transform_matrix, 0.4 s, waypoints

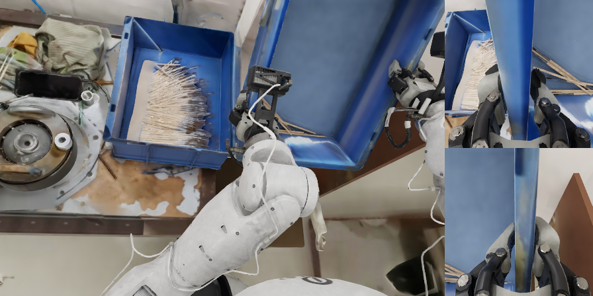R 539 -277 411, 95 1 -31, 1 -100 0, 13. L 477 13 303, 89 -1 -45, -3 -100 -3, 19. Camera 132 208 850, 39 -22 -89, -1 -97 24
right matrix: 0.313 0.013 0.950 0.539 0.001 -1.000 0.013 -0.277 0.950 -0.003 -0.313 0.411; gripper: 0.013
left matrix: 0.453 -0.033 0.891 0.477 -0.046 -0.999 -0.014 0.013 0.890 -0.034 -0.454 0.303; gripper: 0.019

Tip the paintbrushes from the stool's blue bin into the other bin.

right matrix: 0.210 0.071 0.975 0.559 -0.023 -0.997 0.078 -0.220 0.978 -0.038 -0.207 0.439; gripper: 0.000
left matrix: 0.364 0.024 0.931 0.490 -0.061 -0.997 0.050 0.071 0.929 -0.075 -0.361 0.334; gripper: 0.000
